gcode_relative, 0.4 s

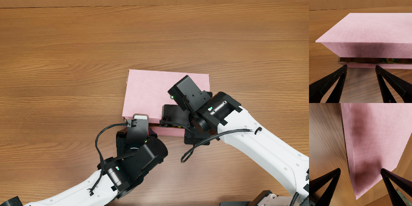R 262 -84 133, 29 -3 -96, 95 -9 29, 88. L 240 79 88, 76 -6 -65, -9 -100 -1, 60. Camera 23 42 902, 35 -1 -94, -3 -100 0

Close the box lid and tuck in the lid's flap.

T1 G91 G1 X1.4 Y0.8 Z0.4 A0.3 B-0.3 C-0.2 S87.7
